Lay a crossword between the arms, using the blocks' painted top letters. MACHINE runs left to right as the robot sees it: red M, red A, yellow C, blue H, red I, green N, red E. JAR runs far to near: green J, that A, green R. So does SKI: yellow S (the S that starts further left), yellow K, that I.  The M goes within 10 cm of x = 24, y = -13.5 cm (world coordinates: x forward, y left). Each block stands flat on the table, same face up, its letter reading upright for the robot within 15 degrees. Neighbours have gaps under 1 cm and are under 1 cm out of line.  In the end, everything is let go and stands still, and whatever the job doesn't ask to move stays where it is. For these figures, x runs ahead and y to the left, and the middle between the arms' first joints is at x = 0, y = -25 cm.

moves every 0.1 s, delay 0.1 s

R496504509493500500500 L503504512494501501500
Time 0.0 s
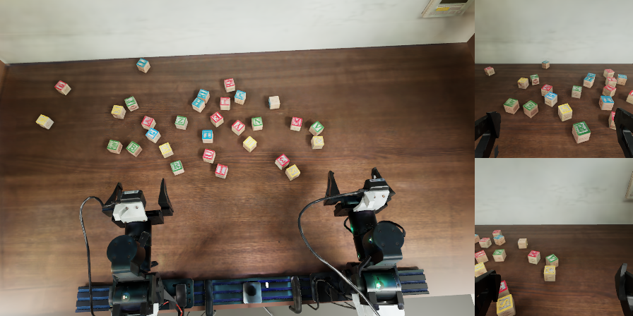C569 R567679313493511599600501506102 L441681306491511599600499510102

R492507519486500501500 L505508523488502503500
R490507526481501501493 L508514532482504504493
R490497529483503502493 L508503535484504506493
R491493531485504503490 L508492539487505506490
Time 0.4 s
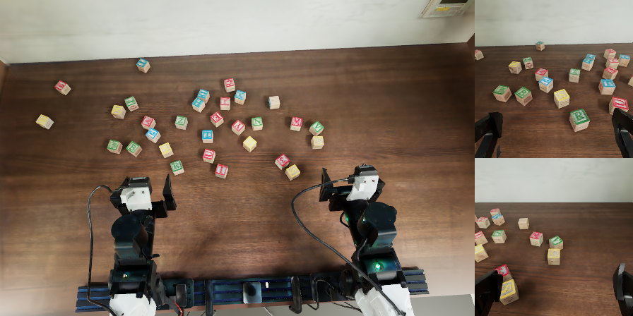C569 R563687319492536593600501509095 L443690314494532595600501506095

R491492533485505504493 L508491541487506507493
R490493534484505504489 L508491543488507506490
R489496533483505503492 L510493543488508506492
R488495534484505503489 L512494543488509505489
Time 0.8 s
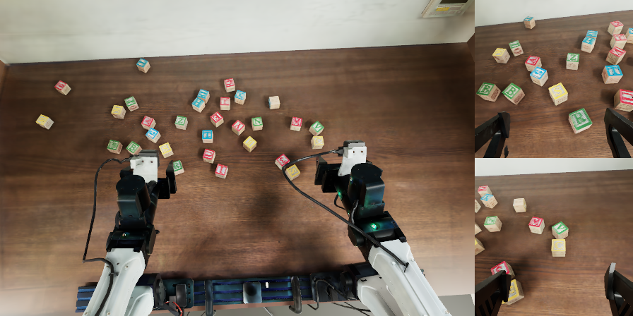C569 R560691328494559581600504505081 L444694325497553585600506500081

R487496535484505503493 L513494545488510504493
R486496535484505503490 L514494546488511503490
R486497535484505503493 L515495546489512503493
R485497536484505503489 L516496546489513502489
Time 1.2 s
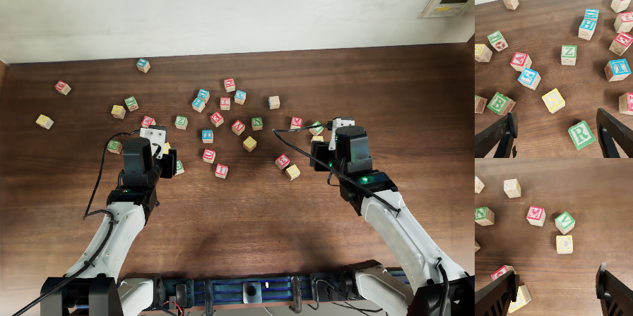C569 R557693336496576565600505501069 L446697336500568573599508492069

R484498537484505503492 L516497546489514501492
R482499537484504503490 L516497547489514501490
R481500537484504503493 L516497547489514500493
R480502536484504503495 L516498548489515499495
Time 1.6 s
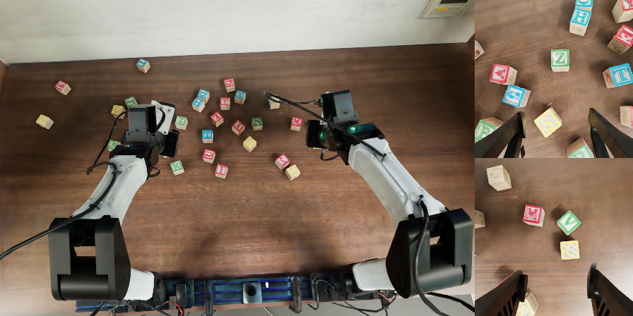C569 R554696347500591541600503495054 L449702349507583555598505479054

R478503536483504503500 L517499548490515498500
R478504536483504503500 L517500548490515498500
R477504538484504503500 L517501547490515497500
R479505535484504503500 L516501545491516496500
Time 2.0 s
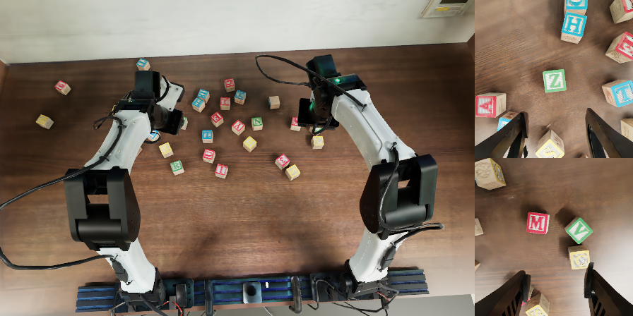C569 R550698356502598519600500491052 L452705360513591538595499469052

R479505532485504502500 L516501541492516496500
R483512522491504502500 L519503535499514497500
R487519514497503502500 L520504529506512498500
R490518504498503502500 L521505520507510499500
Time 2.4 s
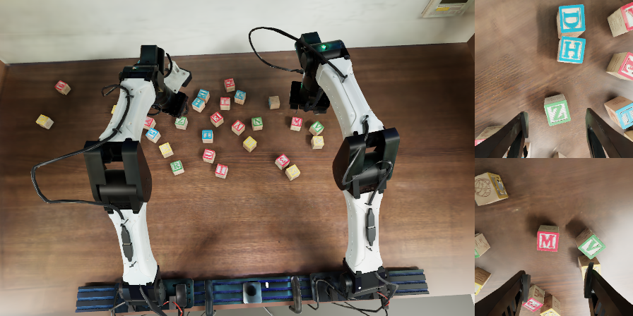C569 R547703364502600501599498487052 L455708371519595526590493457052

R491513502499502502500 L519502517507508499500
R492514502 L516502515506506499500
R492516501499502501500 L513503513505505499500
R493518498497502500500 L512505511504505499500
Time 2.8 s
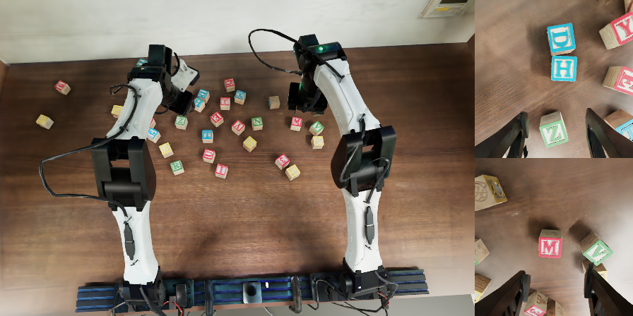C569 R546705365501600501599499485052 L459709375520593530588496452052

R494518498497502500500 L513507510503505499500
R494520498497501500500 L513508509503505500500
R494520498497501500500 L513508509503505500500
R494518497497501500500 L511506508502504500500
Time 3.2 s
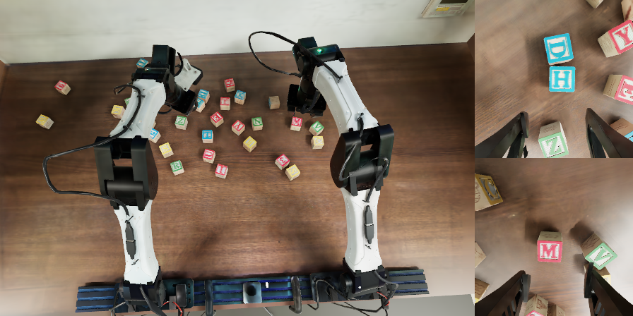C569 R546707365501600500599499484052 L461710377521592532587497450052

R494515497 L508506506501503500500
R494512498 L506504506
R493511498 L505501506
R493511498 L505500506502502499500
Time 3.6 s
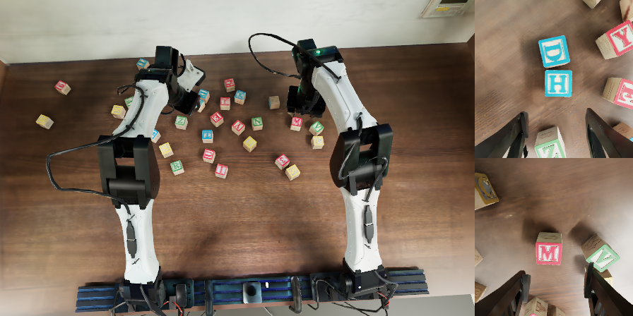C569 R546709365502600499599498484052 L462712377521593531586497449052

R494509498 L505500506502502499500
R496505498 L505499506502502499500
R499502500 L504499505
L503497504
